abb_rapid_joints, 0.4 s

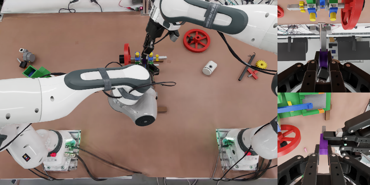R joints 23 22 25 -86 24 103 135, 383 20 351, -40 36 -84, -91 -1 43, 17. L joints -45 2 -27 -127 78 119 60, 359 18 325, 90 0 -44, 1 100 2, 16. Camera -47 30 1042, 33 2 -94, -1 -100 -3
T_ROB_R: MoveAbsJ [23.2,21.6,24.8,-85.9,23.8,103.5,135.3], vmax, fine, tool0;
T_ROB_R: g_MoveTo 16.6;
T_ROB_L: MoveAbsJ [-45.0,2.1,-27.3,-126.5,78.2,119.4,60.0], vmax, fine, tool0;
T_ROB_L: g_MoveTo 16.1;

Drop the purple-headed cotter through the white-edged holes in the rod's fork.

T_ROB_R: MoveAbsJ [23.2,21.6,24.7,-86.0,23.8,103.5,135.7], vmax, fine, tool0;
T_ROB_R: g_MoveTo 0.1;
T_ROB_L: MoveAbsJ [-44.9,2.1,-27.2,-126.7,78.2,119.4,60.0], vmax, fine, tool0;
T_ROB_L: g_MoveTo 3.4;
